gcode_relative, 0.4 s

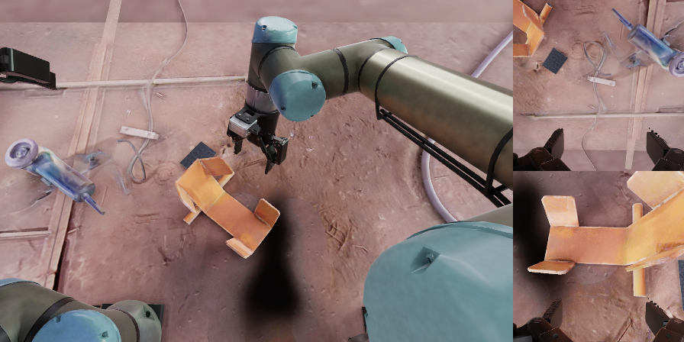R 389 28 113, -34 15 -93, 56 82 -8, 87. L 369 362 420, 45 1 -89, -2 100 0, 87. Camera 76 8 766, 40 1 -92, 1 -100 -1

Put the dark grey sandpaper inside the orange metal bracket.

T1 G91 G1 X64.6 Y101.7 Z-69.7 A-6.4 B-15.0 C-1.4 S87.3
